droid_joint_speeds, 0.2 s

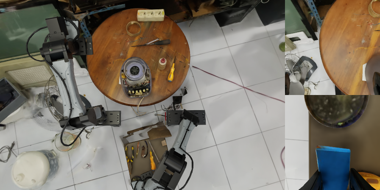R joints 149 144 80 -26 0 38, -345 -26 -159, -2 0 -100, 93 36 -2, 33. L joints 12 78 99 -83 6 10, 284 272 306, 48 0 -88, 0 -100 0, 98. Camera -89 2 1104, 19 0 -98, -1 -100 0

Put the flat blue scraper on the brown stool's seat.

[0.00, 0.13, 0.05, 0.07, 0.01, 0.00, 0.80, 0.00, 0.00, 0.00, 0.00, 0.00, 0.00, 0.01]
